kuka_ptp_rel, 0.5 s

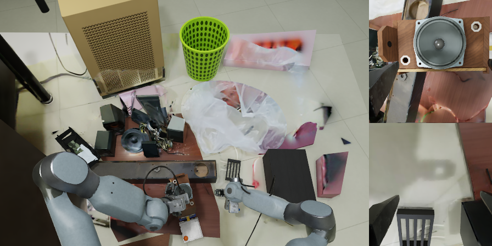R joints -3 47 -77 87 -57 17 -43, 437 -212 73, 22 3 -98, 3 100 3, 96. L joints -54 -67 115 -133 -102 20 -38, 358 36 336, 43 -23 -87, -89 -28 -36, 96. Camera 74 -16 1528, 48 3 -88, 2 -100 -2

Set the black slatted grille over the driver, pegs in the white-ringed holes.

R: PTP_REL {A1 1.53, A2 5.48, A3 1.83, A4 -14.26, A5 4.48, A6 7.50, A7 2.79}
R: GRIP(96.3)
L: GRIP(97.0)
